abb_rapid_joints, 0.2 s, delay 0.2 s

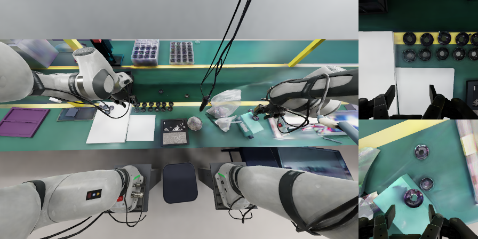R joints -7 -7 -27 -154 -6 147 -10, 343 -529 136, 0 0 -100, -35 -94 -1, 63. L joints 6 -6 -5 -151 -1 145 2, 427 315 150, 1 -1 -100, 0 -100 1, 65. Camera 72 5 718, 41 -2 -91, -2 -100 1
T_ROB_R: MoveAbsJ [-7.1,-7.2,-26.7,-154.0,-5.5,147.4,-9.6], vmax, fine, tool0;
T_ROB_R: g_MoveTo 63.0;
T_ROB_L: MoveAbsJ [6.0,-5.8,-4.8,-150.6,-1.1,145.0,1.7], vmax, fine, tool0;
T_ROB_L: g_MoveTo 65.0;

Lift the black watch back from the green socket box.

T_ROB_R: MoveAbsJ [-6.5,-5.8,-26.6,-153.6,-5.4,148.1,-9.3], vmax, fine, tool0;
T_ROB_R: g_MoveTo 63.4;
T_ROB_L: MoveAbsJ [6.0,-4.5,-4.9,-149.8,-0.9,145.0,1.3], vmax, fine, tool0;
T_ROB_L: g_MoveTo 65.4;
